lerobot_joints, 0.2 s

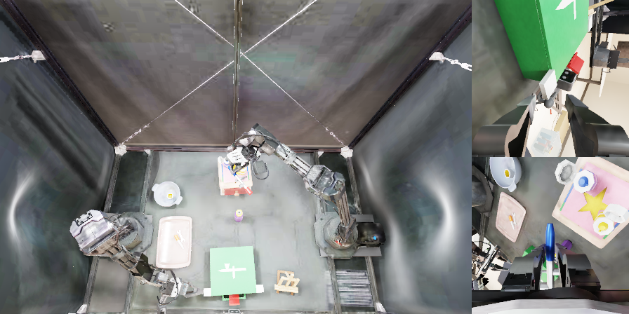R joints -36 29 -39 29 97 -156, 215 2 244, -36 32 -87, 45 -76 -47, 12. L joints -49 7 58 -44 -41 108, -227 140 74, -27 -84 -46, -13 -44 89, 31. Camera -204 20 1248, 43 -2 -90, 0 -100 2
{"right_j1.pos": -36.3, "right_j2.pos": 28.5, "right_j3.pos": -39.2, "right_j4.pos": 29.4, "right_j5.pos": 96.5, "right_j6.pos": -155.5, "right_grip.pos": 20, "left_j1.pos": -49.0, "left_j2.pos": 7.3, "left_j3.pos": 58.1, "left_j4.pos": -44.1, "left_j5.pos": -40.8, "left_j6.pos": 108.0, "left_grip.pos": 48}

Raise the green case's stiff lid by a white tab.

{"right_j1.pos": -36.3, "right_j2.pos": 28.5, "right_j3.pos": -39.2, "right_j4.pos": 29.4, "right_j5.pos": 96.5, "right_j6.pos": -155.5, "right_grip.pos": 0, "left_j1.pos": -48.1, "left_j2.pos": 7.9, "left_j3.pos": 58.4, "left_j4.pos": -44.1, "left_j5.pos": -41.2, "left_j6.pos": 107.5, "left_grip.pos": 47}
